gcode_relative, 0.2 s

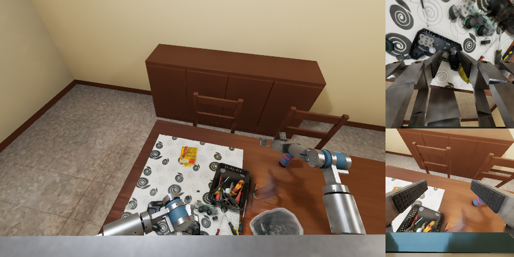R 636 -396 304, 75 0 -66, 1 -100 1, 93. L 294 6 76, 3 -17 -98, 12 -98 17, 38. Base. Camera 54 -1 1040, 66 -1 -75, 0 -100 0

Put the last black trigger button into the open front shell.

T1 G91 G1 X-0.2 Y-0.3 Z0.0 A0.0 B0.0 C0.0 S93.4
T2 G91 G1 X-11.1 Y48.9 Z-8.6 A3.2 B1.8 C9.7 S39.8
M100 (base) 0.1 -0.2 -0.1
